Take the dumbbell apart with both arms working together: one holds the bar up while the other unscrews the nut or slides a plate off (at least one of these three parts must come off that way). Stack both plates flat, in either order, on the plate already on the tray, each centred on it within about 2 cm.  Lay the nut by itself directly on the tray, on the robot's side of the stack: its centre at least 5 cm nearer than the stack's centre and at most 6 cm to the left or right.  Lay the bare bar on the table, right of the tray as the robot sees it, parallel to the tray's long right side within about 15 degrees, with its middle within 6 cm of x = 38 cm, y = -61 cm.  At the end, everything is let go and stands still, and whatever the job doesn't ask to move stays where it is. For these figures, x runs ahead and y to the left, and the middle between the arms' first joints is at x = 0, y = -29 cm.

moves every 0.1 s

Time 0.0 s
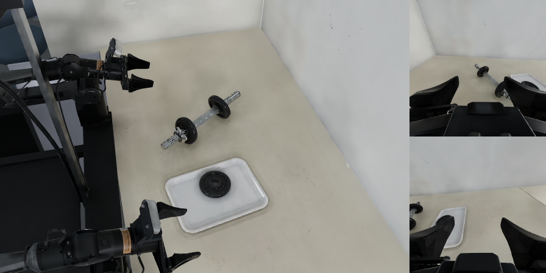C546 R494704375588533535532514406100 L455700511595526520522492403100

L502499499497500503500
L504498498495500506500
L507495496490500511500
L511491494486500514500
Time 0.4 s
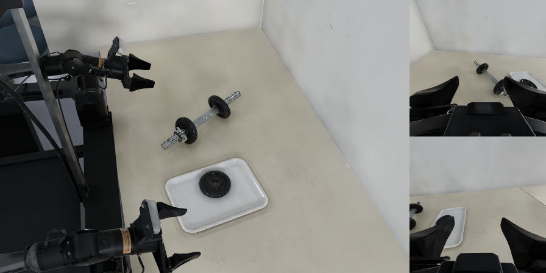C546 R494704375588533535532514406100 L456700510592535518523488403100

L515490493484499516500
L517492493483499517500
L519495492484498518500
L521497492484497518500
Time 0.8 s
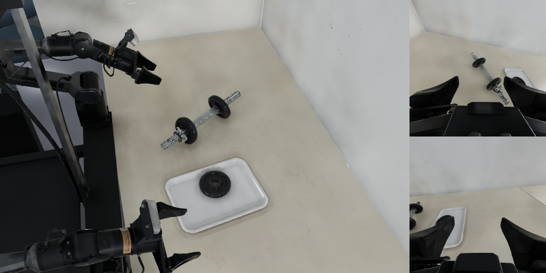C546 R494704375588533535532514406100 L462698508583555510528475407100

L524500492484496518500
L525503494486495519500
L526506493487496519500
L527509492487496520500
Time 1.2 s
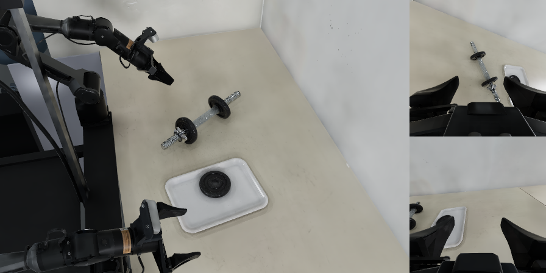C546 R494704375588533535532514406100 L469700507569573504538469413100

L528512491488495520500
L529515490487494520500
L529519490488493520500
L529522490489494520500
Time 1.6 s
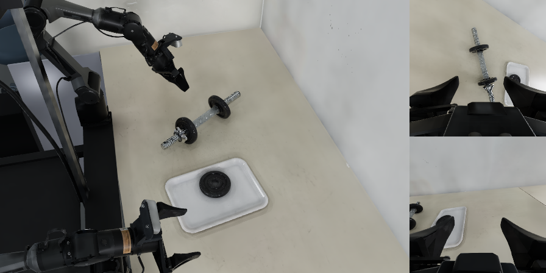C546 R494704375588533535532514406100 L479706506549587497552468420100

L528526488489493521500
L527527487490493520500
L518520490493495514500
L514518491495495512500
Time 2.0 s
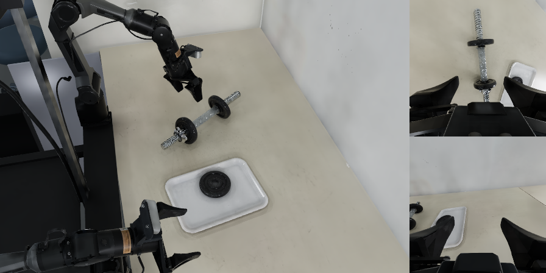C546 R494704375588533535532514406100 L486715503531595491563473427100

L512517491495496511500
L511517491496496510500
L510515492496497509500
L508512493497497507500
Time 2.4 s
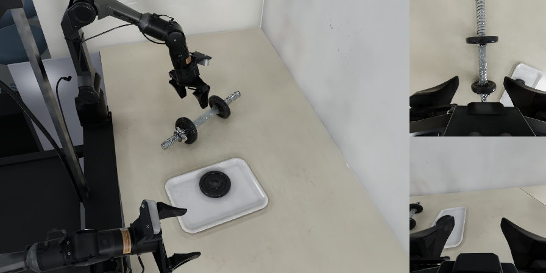C546 R494704375588533535532514406100 L490720502522597489568477430100

L507509494497498506500
L505508494497498505500
L505507494498498505500
L505507494498498505500
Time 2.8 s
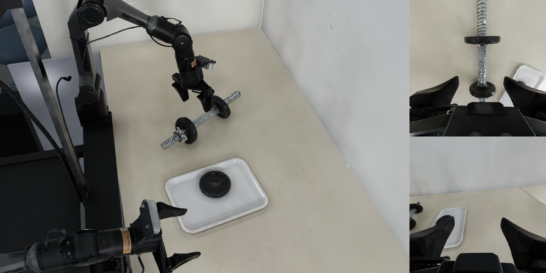C546 R494704375588533535532514406100 L492723501517598487570479432100

L505507494498498505500
L504506495498498504500
L502503495498499503500
L501501496
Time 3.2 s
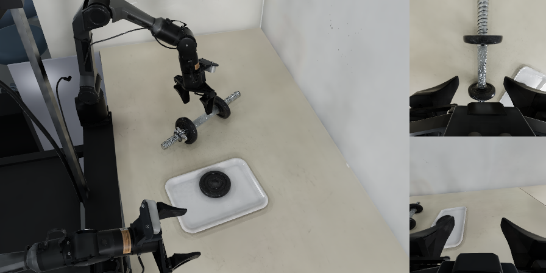C546 R494704375588533535532514406100 L492725501514598487572481433100

L501500496
L502500496
L502500496
L501500497
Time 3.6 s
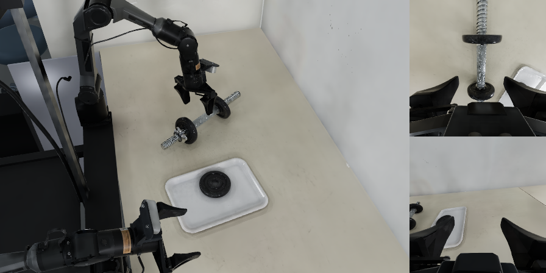C546 R494704375588533535532514406100 L493725500514598486572480433100

L500500498
hold
hold
hold
L501508498500500500483
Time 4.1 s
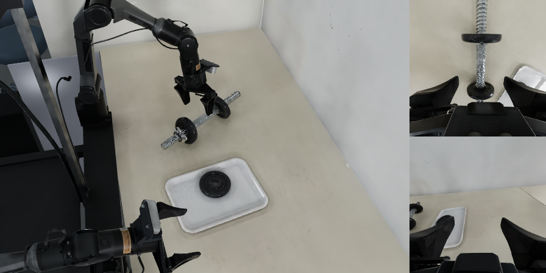C546 R494704375588533535532514406100 L493725500513598485572481434096

L501516495500500500483
L502526493500500500466
L503530493501499499474
L504529494501499498487
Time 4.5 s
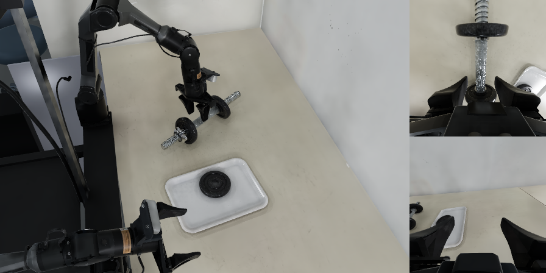C546 R494704375588533535532514406100 L493732498511598485572482433059

L503519497
L503515499
L503514499
L503515499
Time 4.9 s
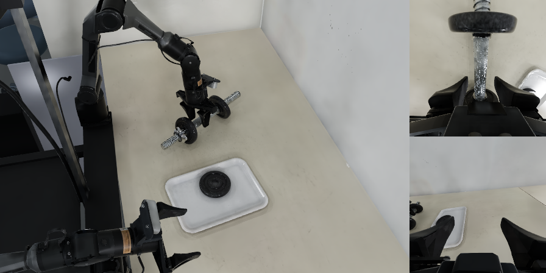C546 R494704375588533535532514406100 L494738497512598486573481434058

L502514499
L501512500
L501510500
L501510500
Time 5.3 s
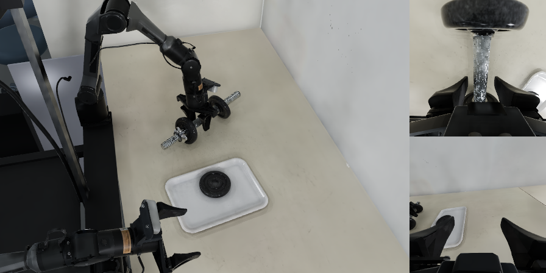C546 R494704375588533535532514406100 L494741496512598486574481435058

L502510500
L501509500
L501506500
L500503501
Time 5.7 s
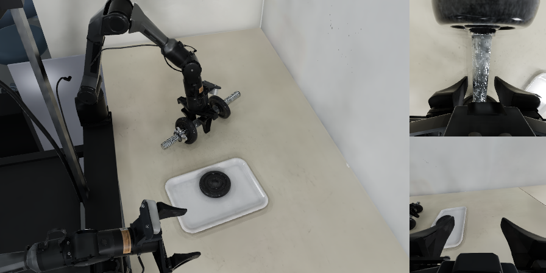C546 R494704375588533535532514406100 L495743496512598486574481435058

L500502501500501499460
L500502501500501499460
L500502501501501499460
L500501502501501499475
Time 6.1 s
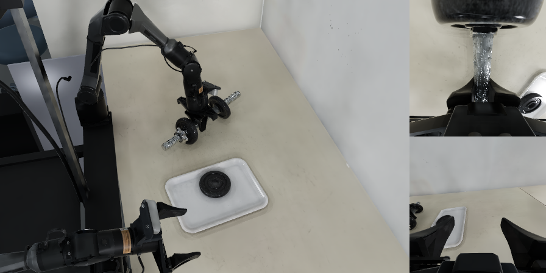C546 R494704375588533535532514406100 L494744496512598485573481434022

L501501501500500499478
L501501501501500499478
L501501501501500499478
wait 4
L501494501
L501487501
L501474501
L501461501
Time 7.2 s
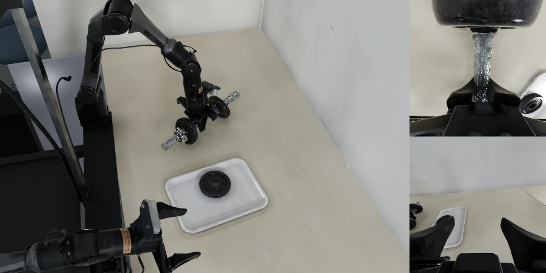C546 R494704375588533535532514406100 L494744496512598486573482434022

L503453501501501496490
L508444501502500492490
L516442501505500482490
L523441502508501473490
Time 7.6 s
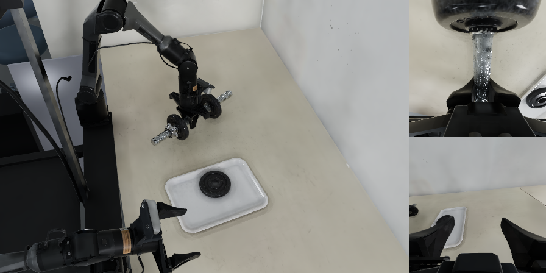C546 R494704375588533535532514406100 L485740496503599489573491432022

L531441503509503466490
L537441504509503462490
L539439504507503459490
L541438503505503458490
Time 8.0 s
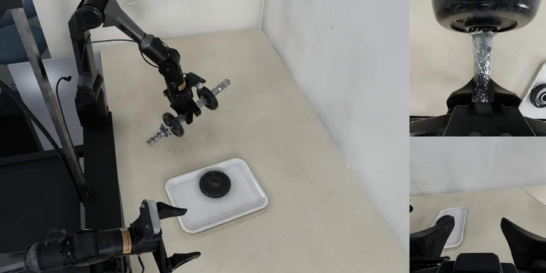C546 R494704375588533535532514406100 L483736498521598500568486428022

L543435502503504456490
L544438499500503462490
L546440495499503468490
L547442493498503473490
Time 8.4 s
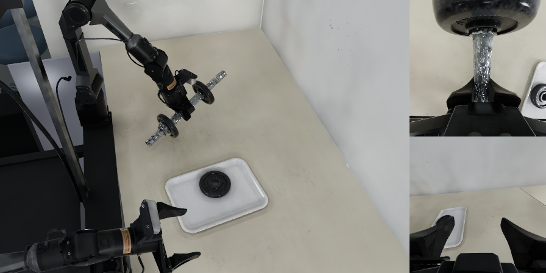C546 R494704375588533535532514406100 L482735500533594504565481427022

L547442492497503474490
L547443492497503474490
L547443492497503474490
L545441494498503469490
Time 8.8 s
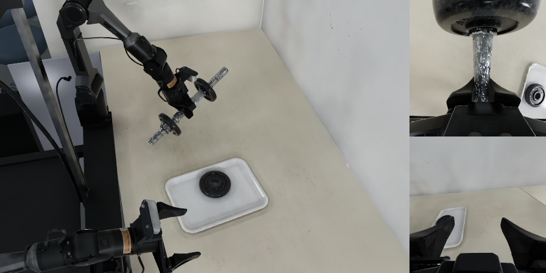C546 R494704375588533535532514406100 L486731500540592504563476426022

L539442497498504465490
L529449498497505465490
L520457498494506468490
L515461499493505470490
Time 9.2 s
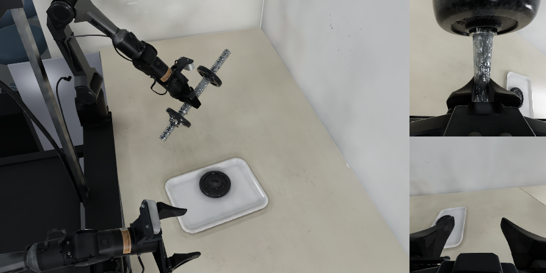C546 R494704375588533535532514406100 L491722501564577501550459424022

L516458499490505470490
L520450498488506468490
L523442496484507466490
L525436492482509466490
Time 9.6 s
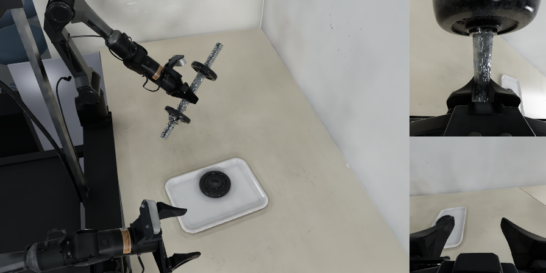C546 R494704375588533535532514406100 L490721504574567495543447427022

L523434490480511467490
L521435490478512470490
L518442491480512474490
L515448491482510478490
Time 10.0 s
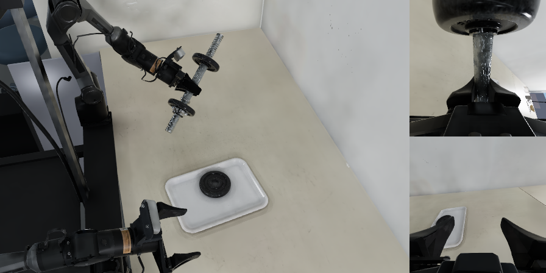C546 R494704375588533535532514406100 L493711504585548477525426437022

R504492507501497503500 L514454492495510479490
R509484515502494506500 L514458494506510478490
R514474523503492507500 L515459496517511476490
R518466527504491507500 L515460497523512474490
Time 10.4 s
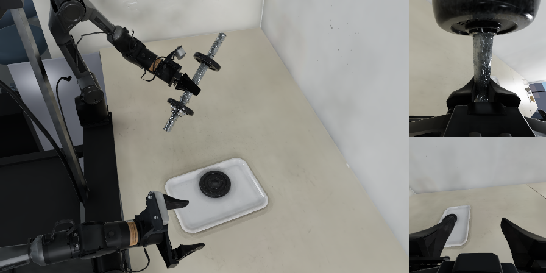C546 R496700380582539541537518409100 L493710503585545473512433427022

R519465529504491508500 L515460497526513473490
R514475521502493506500 L515460497517510475490
R514478522502492506500 L515460497518510475490
R513480526501490509500 L515460498521511474490
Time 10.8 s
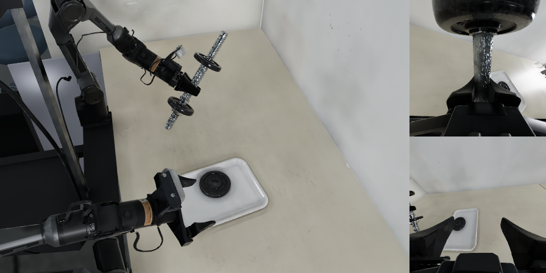C546 R501691388575544549543523413100 L493710502585545472494456410022

R515477531502488510500 L515461498526513473490
R511482524502490507500 L515460498518510475490
R510484526502490508500 L515460497519510475490
R512484530501490509500 L515460497521511474490
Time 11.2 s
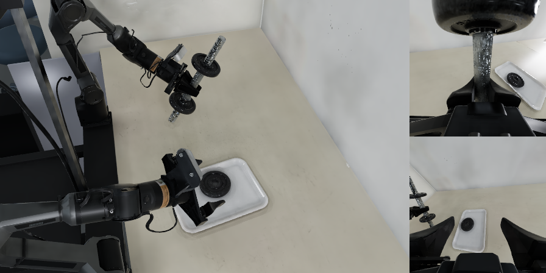C546 R505684397565549558550529418100 L493710503585545472476487404022

R514481535501488511500 L515461497524512473490
R509486526501491509500 L515461497517509475490
R507489528500491509500 L515460497517509475490
R507490533500489510500 L515460497519510475490
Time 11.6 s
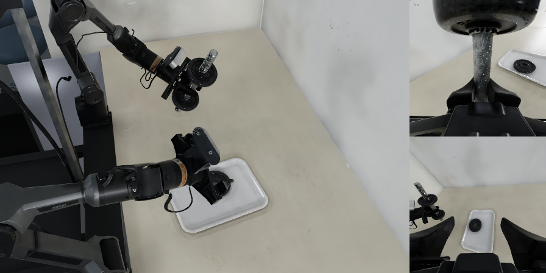C546 R508678406554554564555535424100 L493710502585546472460520411022

R509487539500488511500 L515460497523511473490
R506492528500491508500 L515460497515509476490
R504494530500491509500 L515460498516509476490
R504496534499489510500 L515460498517509475490
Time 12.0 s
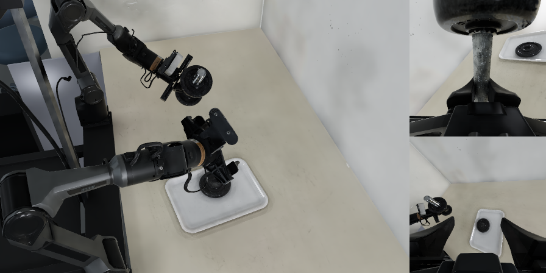C546 R511675417540559570558542430100 L493710502584546472450549429022

R504493541499487511500 L515460498522511473490
R502496529499491508500 L515460497514508476490
R499499530499491508500 L515460497513508477490
R497501535499489509500 L515460497513508476490
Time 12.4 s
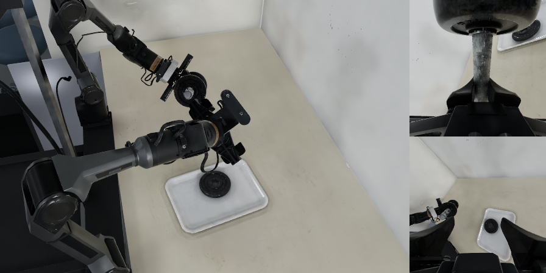C546 R512673428527563573561547437100 L493710502584546472446572455022

R497501543499487510500 L515460497518510475490
R497502531499491508500 L515460497511507477490
R493503531499491508500 L515460497505505479490
R490505535499490509500 L514460497501504481490
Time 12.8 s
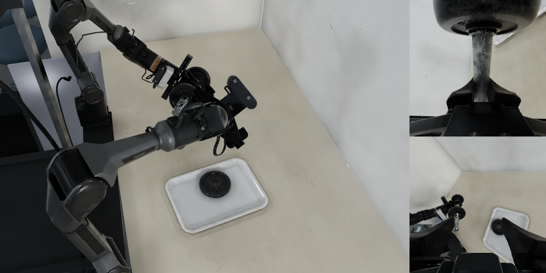C546 R511673440513565575564552443100 L493710502585546472449584482022

R488506542499487511500 L514460497501503481490
R490505531500491508500 L515460497497502482490
R487507530500491508500 L515460497494501484490
R483508534500490509500 L515460497490499485490
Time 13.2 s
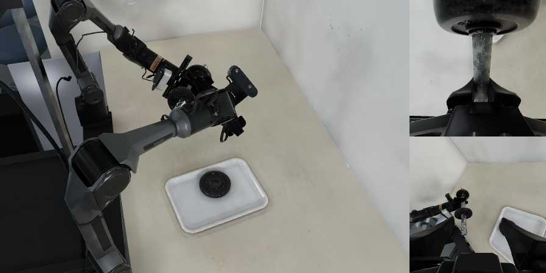C546 R508676450500567575565557449100 L493710502585546472451587492022

R480510540500488510500 L514460497488499486490
R483508530500491508500 L514461497488499486490
R481509527500491508500 L514461497488499486490
R480509526500491508500 L513464496489499487490
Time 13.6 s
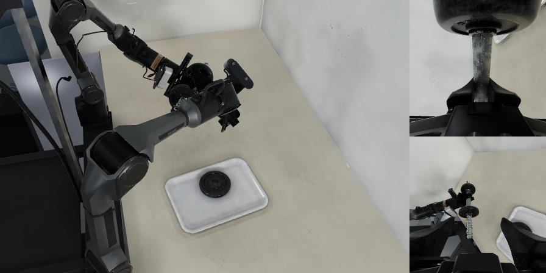C546 R503679460487567573565562455100 L495707503586542472454588489022

R479510526500491508500 L510469496490499489490
R480510523499492507500 L506477496493500491490
R484507519499494505500 L502485495496501494490
R486505515500495505500 L500491495498502496490
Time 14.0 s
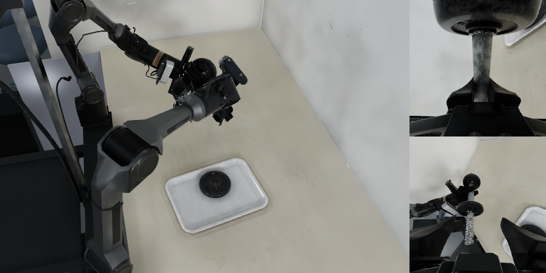C546 R498682467478567571564565459100 L497702503590533471461590482022

R488505512500496504500 L499496496
R489504510500496504500 L499498498
R490504510500496503500
R490503509500496503500
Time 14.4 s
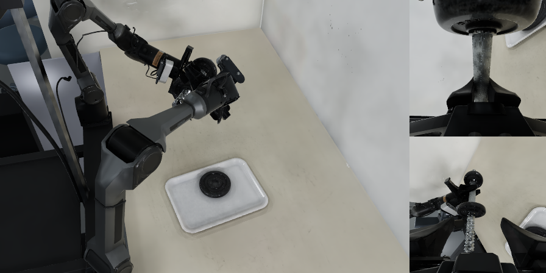C546 R496683470475566571564566461100 L497701502590532470462591482022

R490503509500497503500
R490503508500497503500
R492502506500497503500
R494501504500498503500
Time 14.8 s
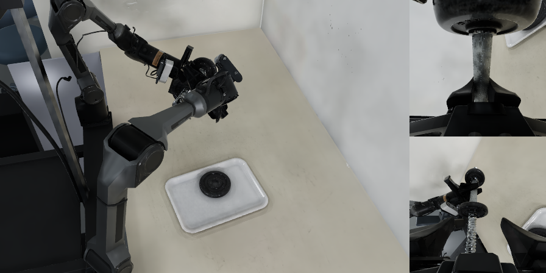C546 R494684472473566570564567462100 L497701502590532471462591482022

R495500503
R496500502
R496500502
R496500502
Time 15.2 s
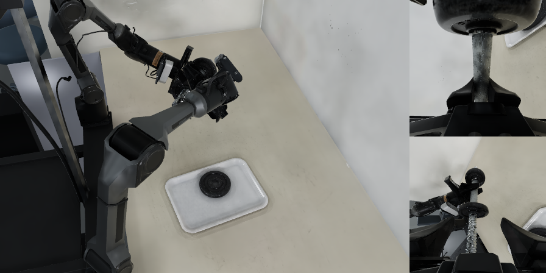C546 R494684472472566570563568462100 L497701502590532470462591482022

R496500502
R498499501
R499500501
hold
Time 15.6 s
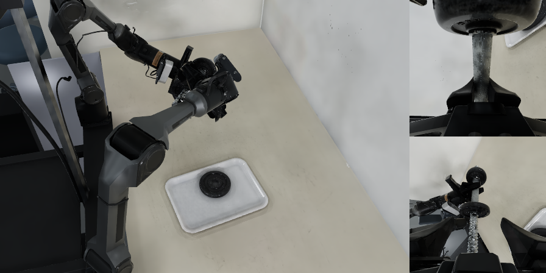C546 R493684472470565570563568463100 L497701502590532470462591482022

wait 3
R495502505501500499500
R490505511502500498500
R487511517
R490514520
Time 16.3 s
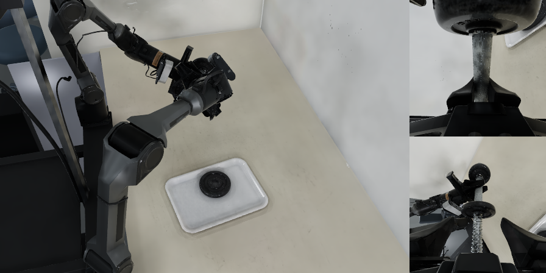C546 R488686476469565570563569464100 L497701502590532470462591482022

R495513516501501497500
R498513514
R500512512
R500512511
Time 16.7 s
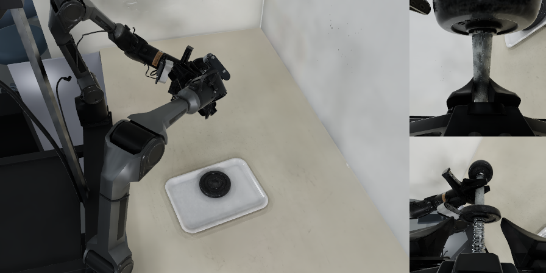C546 R486690480470565570564568464100 L497701502590532470462591482022

R501510509
R502507508
R502506508
R501505508
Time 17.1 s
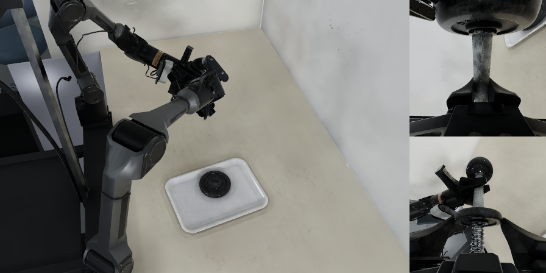C546 R485693482470565569564568464100 L497701502590532470462591482022

R502505508
R502503507
R504501505
R504499504
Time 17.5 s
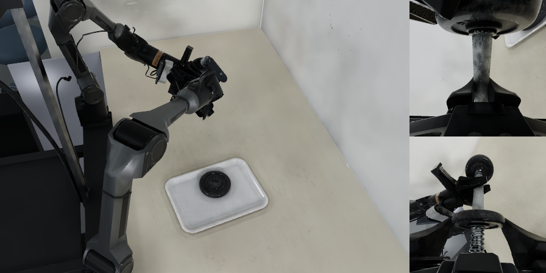C546 R484694484469566569564568464100 L497701502590532470462591482022

R504498503502500498460
R504498502501500498460
R504498502501500498460
R504498502501501498460
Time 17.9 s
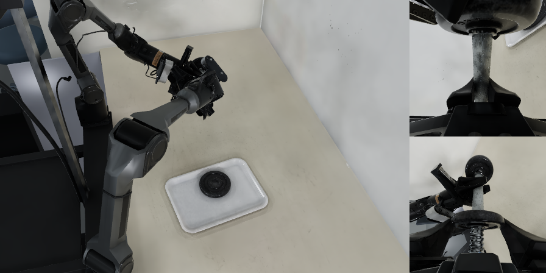C546 R485695484469565569564568464095 L497701502590532471462591482022

R503498501501501498460
R503498501
R503499501
R503499501
R503499501
R502499500
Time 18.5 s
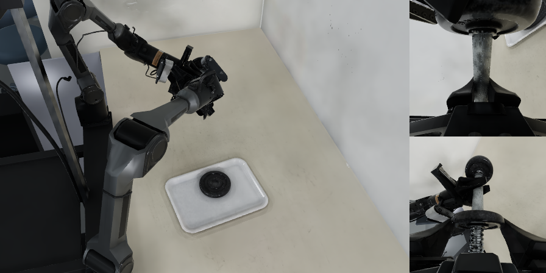C546 R485695484470565569564568464095 L497701503590532471462591482022

R502499500
R502499500 L500499498
L500500498
L500500498
L500500498
R500497495 L500500498
R498496491500500501490 L500500498
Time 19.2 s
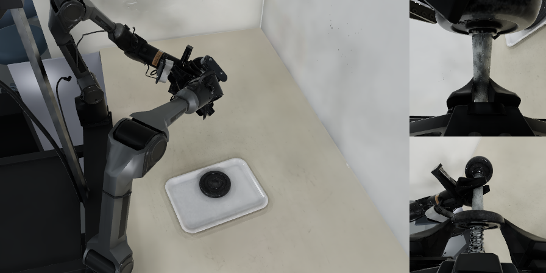C546 R485695484471565570565567464095 L497701502590532471462591482022

R493492479
R490488468499500502490
R487485458499499503490 L500500503
R486484454499499504490 L500502507
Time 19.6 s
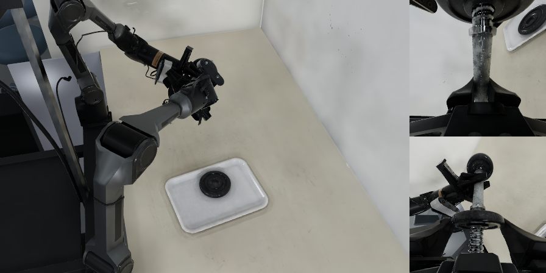C546 R483691475473566570565567463095 L497700500590530467463591482022

R488486458499498503490 L501504508501497502490
R487486458499498503490 L501504508501497502490
R486485456499498503490 L501504508501497502490
R485485459499498503490 L501505507502497502490
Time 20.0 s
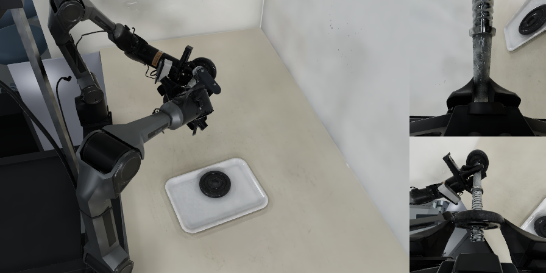C546 R481688463474566570564566462095 L497699500590530468463591482022

R489492458499500505490 L501505507502498502490
R492498457498503507490 L500505507502498502490
R501512463496507510490 L500505506501498502490
R508521471496510512490 L500505504
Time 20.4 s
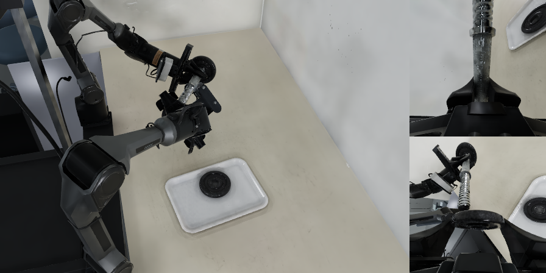C546 R482692449475569568558567454095 L497699502591530469463591479022

R509516482498509511490 L499506501503500501490
R512515490499512511490 L499506500504501501490
R515517495498515513490 L499505500503501501490
R512514498499512512490 L499505500
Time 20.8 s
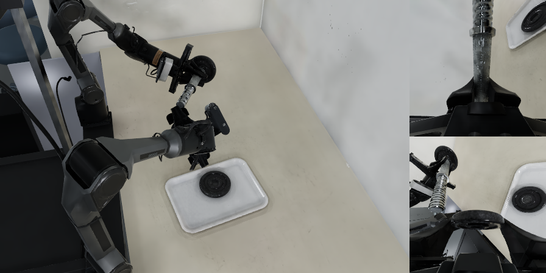C546 R487701444479571567545568443095 L497699502591530470463591480022

R513518499498514513490 L501505498502498501490
R515521499498515514490 L502504497502497501490
R511515500499513513490 L502504498501497501490
R513518500498514514490 L503503496501494500490
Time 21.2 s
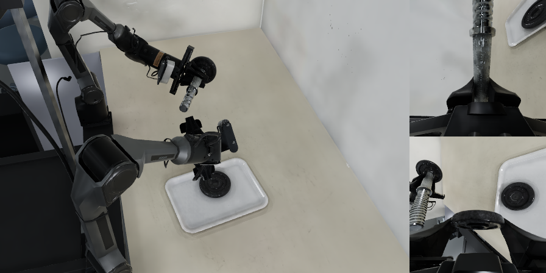C546 R493709443483573566531568434095 L498700502591532473463591482022

R514521500498515515490 L505502494502492499490
R510515501499512513490 L504501495502494499490
R511518500498514514490 L505500496502493499490
R513519500498515514490 L506498494502493498490
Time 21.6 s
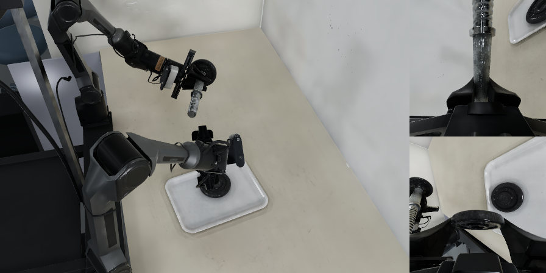C546 R499719441486575564512566425095 L500703501593534482463591480022

R510515500499513513490 L505497494502494498490
R510514500499512512490 L504495495502496497490
R508512501500511512490 L503495495502498497490
R507510502501510512490 L502494494502499497490
